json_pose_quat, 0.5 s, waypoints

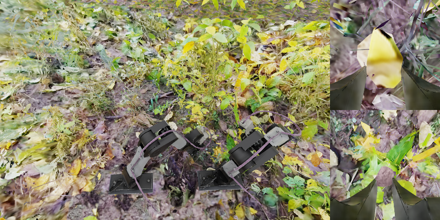R 164 -363 446, 47 43 -77, 67 -74 0, 20. L 194 -115 287, 24 -44 -86, -84 -54 4, 47. Camera -177 37 1361, 53 0 -85, -4 -100 -3
{"right": {"position": [0.164, -0.363, 0.446], "rotation": [0.125, -0.877, -0.338, -0.319], "gripper": 0.020}, "left": {"position": [0.194, -0.115, 0.287], "rotation": [0.143, 0.850, -0.458, 0.218], "gripper": 0.047}}

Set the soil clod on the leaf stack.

{"right": {"position": [0.164, -0.363, 0.447], "rotation": [0.126, -0.877, -0.337, -0.319], "gripper": 0.017}, "left": {"position": [0.194, -0.105, 0.275], "rotation": [0.137, 0.849, -0.465, 0.210], "gripper": 0.045}}
